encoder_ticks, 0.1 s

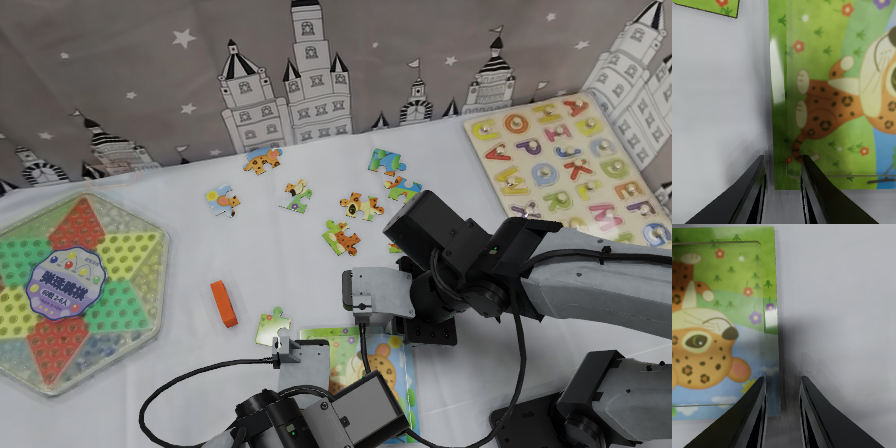R joints 37 75 31 -28 -15 -38, 171 -49 26, 10 38 -92, 97 -22 1, 26. L joints -75 62 26 -48 -12 -62, 75 87 21, 23 -5 -97, -22 -98 -1, 26. Camera 7 67 684, 43 -11 -90, -25 -97 0
2464,2899,2405,1727,1881,1613,26,1192,2754,2347,1503,1906,1346,26

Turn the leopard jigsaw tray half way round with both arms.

2473,2907,2385,1743,1887,1620,26,1195,2763,2338,1515,1906,1342,26
